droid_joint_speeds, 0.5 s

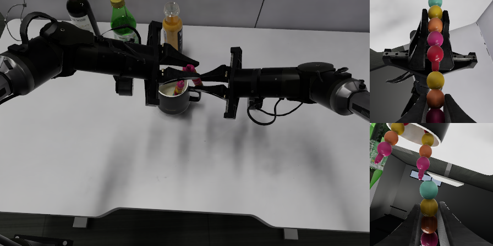R joints 17 111 -64 89 54 33, 361 -11 183, 18 91 -37, -94 5 -32, 15. L joints -21 95 -67 -77 54 -55, 332 13 270, 18 -90 -40, 94 4 33, 15. Camera 18 0 703, 43 3 -90, 7 -100 0

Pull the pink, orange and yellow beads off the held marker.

[0.00, 0.00, 0.00, 0.00, 0.00, 0.00, 1.00, 0.00, 0.03, 0.01, -0.03, -0.01, 0.05, 1.00]
